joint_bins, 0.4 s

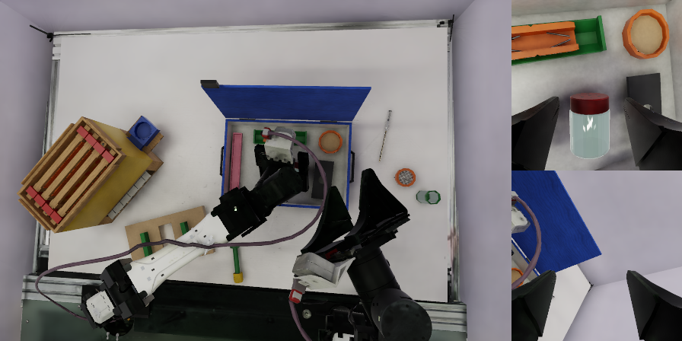R joints -3 52 61 -13 -31 -57, 329 -266 370, 89 46 -8, 32 -48 81, 80. L joints -55 139 121 -29 -20 -42, 387 -172 77, 65 -30 -69, -18 -95 25, 70. Camera 327 -194 896, 5 13 -99, 4 -99 -13

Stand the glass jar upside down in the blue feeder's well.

128 128 128 128 128 128 200 128 129 121 135 128 128 176
